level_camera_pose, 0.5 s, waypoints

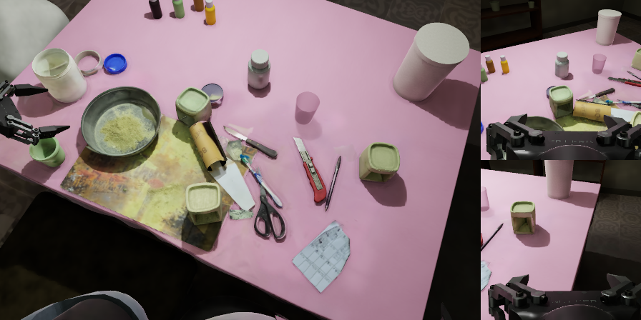R 451 794 30, 12 58 81, 99 -2 -14, 103. L -364 648 397, 67 57 48, 58 0 -81, 103. Camera 971, 0 92 40, 100 0 0
R613699257512558581599498486103 L409662349567557548558500419103

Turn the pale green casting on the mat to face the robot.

L421671343568562539550500413103
